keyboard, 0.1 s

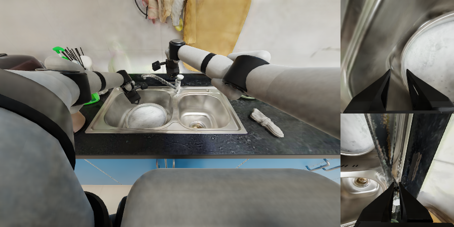R 6 323 622, -5 94 33, -11 -33 94, 11. L -234 467 570, 3 94 34, 63 25 -74, 37. Base. Camera 426, 0 72 70, 100 1 0

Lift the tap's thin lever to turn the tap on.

R> d1 r1 x7
